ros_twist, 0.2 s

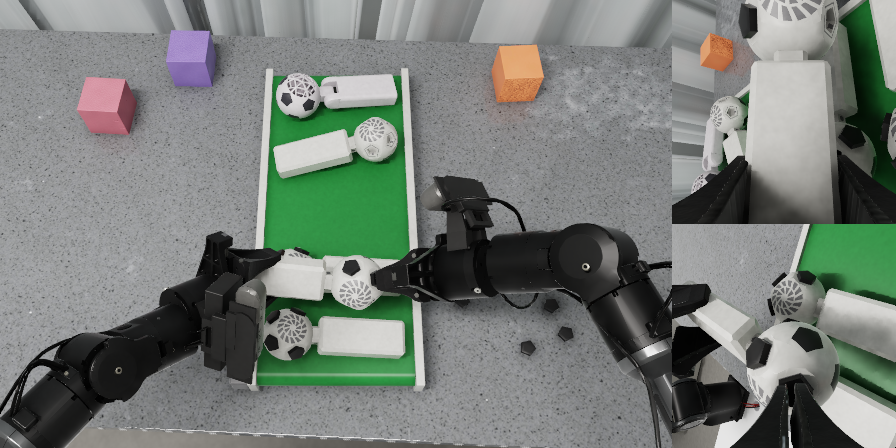R 249 -45 177, 13 74 -66, 31 -66 -68, 2. L 256 91 156, 56 -63 -54, -64 9 -77, 44. Camera -1 0 850, 42 2 -91, 3 -100 -1

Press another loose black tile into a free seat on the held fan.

right_twist: {linear: {x: 0.005, y: -0.079, z: 0.041}, angular: {x: -0.03, y: -0.18, z: -0.21}}
right_gripper: {position: 0.037}
left_twist: {linear: {x: 0.000, y: -0.002, z: 0.000}, angular: {x: 0.00, y: 0.00, z: 0.00}}
left_gripper: {position: 0.000}
